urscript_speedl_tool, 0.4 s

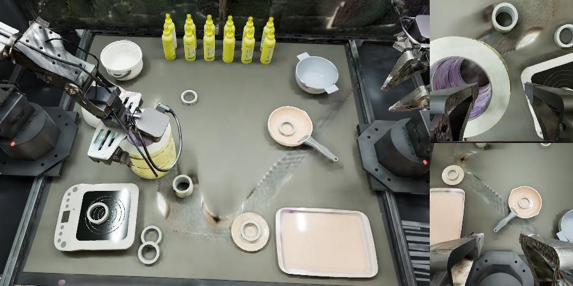R 340 462 351, -51 86 0, 0 0 100, 43. L -162 594 302, 21 97 -9, -28 -3 -96, 54. Camera 730, 1 88 48, 100 -2 0

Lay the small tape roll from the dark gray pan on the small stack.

speedl(in_tool([0.000, 0.000, 0.000, 0.00, 0.00, 0.00]), a=5) # right
rq_move(54) # right
speedl(in_tool([0.022, 0.013, -0.077, -0.01, 0.09, 0.04]), a=5) # left
rq_move(0) # left
